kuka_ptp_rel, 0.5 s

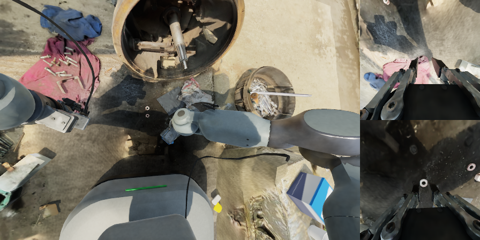R joints -6 60 -89 86 -11 -19 -43, 280 -124 19, -6 3 -100, 68 73 -2, 22. L joints 22 -29 44 -109 25 25 71, 328 250 188, 1 1 -100, -91 42 0, 35. Camera 284 1 759, 5 -24 -97, 0 -97 24

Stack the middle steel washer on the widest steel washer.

R: PTP_REL {A1 7.38, A2 -17.22, A3 0.51, A4 10.91, A5 2.17, A6 0.82, A7 -2.08}
R: GRIP(16.3)
L: GRIP(36.1)
